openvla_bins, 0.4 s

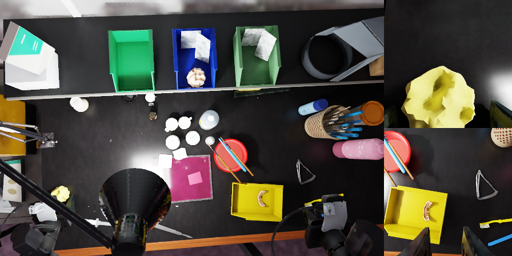R 317 221 761, -11 -41 91, 99 -11 7, 29. L -443 240 960, -6 -65 75, 100 -4 4, 78. Camera 1018, 6 -8 -99

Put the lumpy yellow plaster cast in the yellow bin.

128 128 128 128 128 128 79 128 128 129 129 128 128 201
